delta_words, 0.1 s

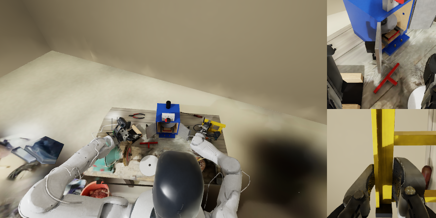R 412 991 710, 59 0 81, 0 100 0, 21. L -168 811 516, 70 24 67, 69 0 -72, 99. Camera 1106, 2 76 65, 100 -2 0

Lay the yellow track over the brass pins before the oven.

R up 2 tipaway 0 close 21 L right 1 up 1 near 1 tipaway 0 open 1
